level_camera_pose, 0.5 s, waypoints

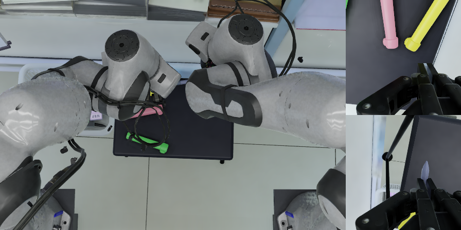R 61 1313 354, -19 98 -2, 12 0 -99, 8. L -46 1329 342, 20 98 3, -12 -1 99, 8. Camera 1145, -1 98 19, 100 1 0
R515828338481598498512500401008 L488832336520598503488499599008

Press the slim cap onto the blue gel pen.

R509829337481598498512500401000 L495832336520598502488500599000
